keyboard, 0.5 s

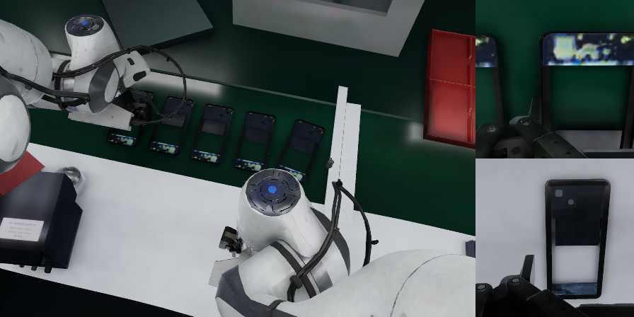R 40 848 218, 0 100 0, -95 0 31, 88. L -275 944 588, 2 100 -1, -98 2 22, 77. Camera 947, 0 89 46, 100 0 0

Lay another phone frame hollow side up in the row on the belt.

R> a1 f5 L> z12
